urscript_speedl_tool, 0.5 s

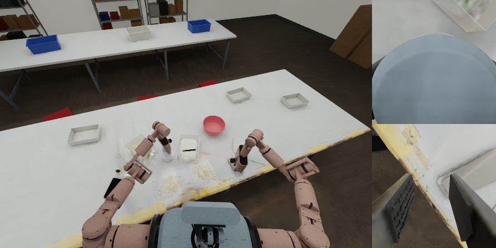R 373 1054 495, 0 100 0, 19 0 98, 33. L -132 1068 650, 12 99 8, 55 0 -84, 69. Camera 1206, 1 76 65, 100 -2 0

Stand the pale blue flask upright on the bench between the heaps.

speedl(in_tool([0.000, 0.000, 0.000, 0.00, 0.00, 0.00]), a=5) # right
rq_move(151) # right
speedl(in_tool([-0.002, 0.002, -0.040, 0.00, 0.00, 0.00]), a=5) # left
rq_move(61) # left
